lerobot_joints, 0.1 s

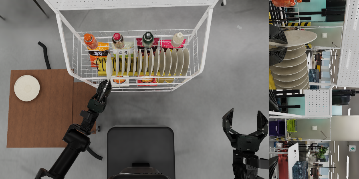R joints 85 -25 -43 -152 -48 -15 -10, 319 -410 365, 100 -10 -1, -10 -100 0, 94. L joints 21 39 -24 -103 27 -22 3, 451 162 136, 90 -43 0, -43 -90 3, 4. Camera 313 -10 1097, 10 3 -99, -1 -100 -4
{"right_j1.pos": 84.9, "right_j2.pos": -25.4, "right_j3.pos": -43.1, "right_j4.pos": -151.6, "right_j5.pos": -47.5, "right_j6.pos": -15.0, "right_j7.pos": -10.5, "right_grip.pos": 100, "left_j1.pos": 20.7, "left_j2.pos": 38.8, "left_j3.pos": -24.1, "left_j4.pos": -103.3, "left_j5.pos": 26.5, "left_j6.pos": -22.3, "left_j7.pos": 3.5, "left_grip.pos": 4}

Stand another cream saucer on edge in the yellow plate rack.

{"right_j1.pos": 84.9, "right_j2.pos": -25.4, "right_j3.pos": -43.1, "right_j4.pos": -151.6, "right_j5.pos": -47.5, "right_j6.pos": -15.0, "right_j7.pos": -10.5, "right_grip.pos": 100, "left_j1.pos": 15.1, "left_j2.pos": 34.8, "left_j3.pos": -25.3, "left_j4.pos": -95.3, "left_j5.pos": 26.6, "left_j6.pos": -23.1, "left_j7.pos": 0.2, "left_grip.pos": 0}
